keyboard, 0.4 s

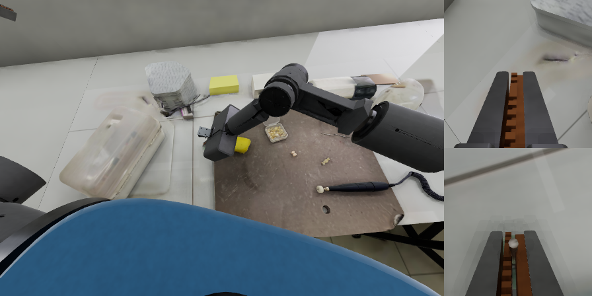R -77 449 219, -55 83 12, 23 0 97, 1. L -395 121 331, 16 76 63, 73 33 -59, 0. Base. Head 15 66. Camera 486, -5 91 41, 100 6 0

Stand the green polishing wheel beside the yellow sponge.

R> f4 s1 x1
